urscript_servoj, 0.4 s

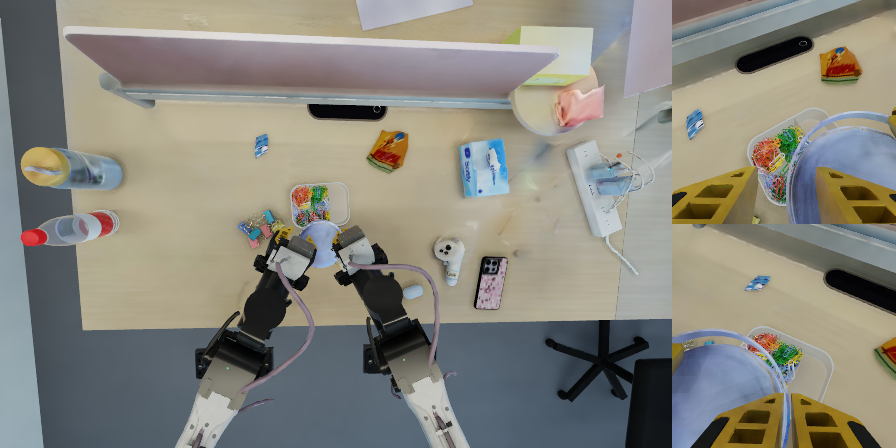R joints 24 82 58 -14 -4 -4, 380 -49 197, 69 39 -61, 49 -87 0, 3. L joints -27 81 57 -12 -2 1, 379 41 207, 74 -35 -57, -44 -90 -3, 31. Camera 459 1 762, -10 -6 -99, 1 -100 6
servoj([0.4124, 1.4307, 1.0178, -0.2454, -0.0733, -0.0638]) # right
rq_move(247) # right
servoj([-0.4789, 1.4085, 1.0024, -0.2043, -0.0314, 0.0127]) # left
rq_move(172) # left

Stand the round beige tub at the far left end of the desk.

rq_move(255) # right
servoj([-0.4757, 1.4113, 0.9766, -0.1981, -0.0320, 0.0112]) # left
rq_move(173) # left
